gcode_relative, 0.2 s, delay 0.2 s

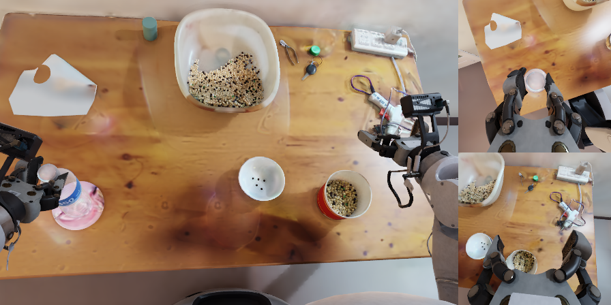R 452 -242 204, 78 11 -61, 14 -99 -1, 121. L 340 419 210, 67 -22 -71, -31 -95 0, 34. Camera 148 202 855, 35 -15 -93, -3 -99 14

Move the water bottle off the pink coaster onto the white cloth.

T2 G91 G1 X26.9 Y19.7 Z15.7 A0.3 B-0.3 C1.9 S15.0
